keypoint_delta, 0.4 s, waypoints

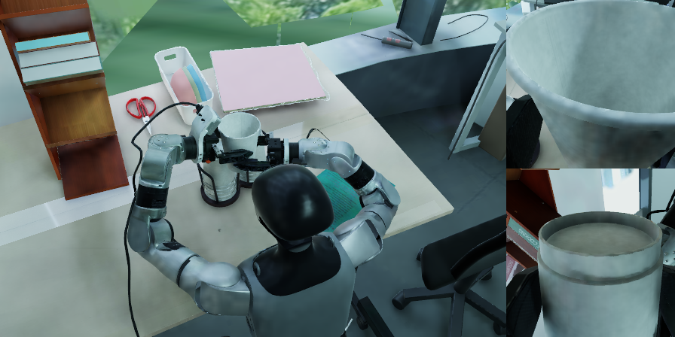R -26 837 731, -100 1 -1, 0 -14 -99, 69. L -19 808 737, 91 23 36, 39 -14 -91, 78. Camera 1117, 1 77 63, 100 -1 0

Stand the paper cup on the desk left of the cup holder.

R500500500500499496500501504 L500500500497501506503499494
